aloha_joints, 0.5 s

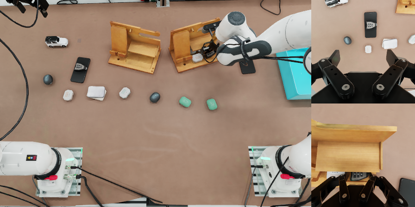R joints 8 35 14 -114 -22 158 21, 600 -261 25, 19 8 -98, 30 -95 -2, 68. L joints 0 -2 -2 -101 3 96 10, 541 508 419, -4 6 -100, -23 -97 -5, 88. Camera -48 26 1045, 32 2 -95, -1 -100 -3
[0.000, -0.035, -0.036, -1.756, 0.052, 1.683, 0.169, 1.00, 0.147, 0.610, 0.243, -1.984, -0.388, 2.759, 0.371, 0.77]

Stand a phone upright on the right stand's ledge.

[0.000, -0.035, -0.036, -1.756, 0.052, 1.683, 0.169, 0.99, 0.062, 0.440, 0.321, -2.089, -0.301, 2.639, 0.306, 0.77]
